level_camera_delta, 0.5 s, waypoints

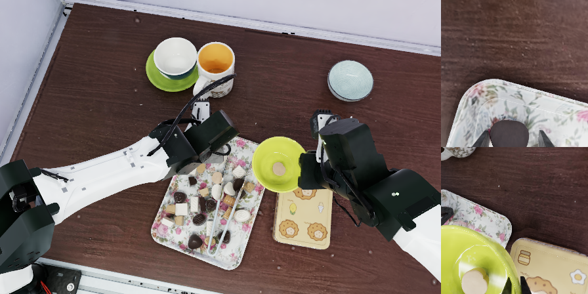R 170 619 162, -24 87 43, 97 23 7, 7. L -33 726 234, 15 91 40, 99 -14 -6, 44. Camera 753, 0 95 30, 100 0 0

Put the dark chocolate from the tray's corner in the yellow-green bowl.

R500500500500500500493 L496503502500500502501
